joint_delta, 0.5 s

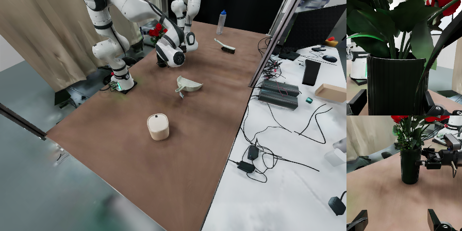R joints -23 7 28 -130 35 90 -148, 328 -334 240, -64 56 -52, 65 76 2, 88. L joints -36 40 -18 -121 -93 103 161, 119 -68 139, -69 -73 0, -73 69 0, 85. Camera 887 -1142 830, -33 51 -79, 86 51 -3

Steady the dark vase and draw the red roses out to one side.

R532546532493564488529500 L499505502503505500501459
